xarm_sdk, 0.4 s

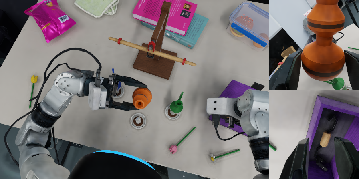R 309 -260 79, 6 -4 -100, 100 4 5, 25. L 240 16 262, 4 -100 1, -81 -4 -58, 46. Camera 88 -9 693, 36 9 -93, 25 -97 0
right.set_servo_cartesian([308.9, -259.8, 79.4, 176.9, 2.2, 92.5])
right.set_gripper_position(255)
left.set_servo_cartesian([240.1, 15.6, 261.7, -88.7, -54.6, -178.7])
left.set_gripper_position(467)

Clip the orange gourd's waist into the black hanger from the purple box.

right.set_servo_cartesian([324.3, -275.1, 86.0, 175.9, 4.4, 91.2])
right.set_gripper_position(256)
left.set_servo_cartesian([240.2, 15.4, 261.9, -88.6, -54.6, -178.7])
left.set_gripper_position(327)
